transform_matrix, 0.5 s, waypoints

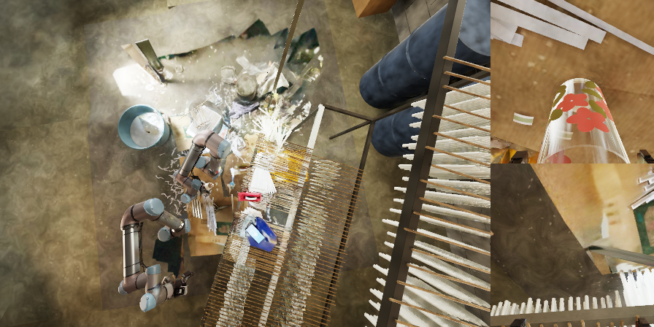R 375 -411 424, 50 -2 -87, 1 100 -2, 88. L 142 169 100, 22 36 -91, -86 51 0, 88. Camera 410 420 1510, -3 6 -100, 91 42 0
right matrix: -0.868 0.006 0.497 0.375 -0.004 1.000 -0.020 -0.411 -0.497 -0.019 -0.868 0.424; gripper: 0.088
left matrix: -0.467 -0.857 0.216 0.142 -0.778 0.514 0.362 0.169 -0.421 0.000 -0.907 0.100; gripper: 0.088

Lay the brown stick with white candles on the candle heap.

right matrix: -0.868 0.006 0.497 0.375 -0.004 1.000 -0.020 -0.411 -0.497 -0.019 -0.868 0.425
left matrix: -0.467 -0.858 0.215 0.134 -0.779 0.514 0.359 0.147 -0.418 0.000 -0.908 0.180
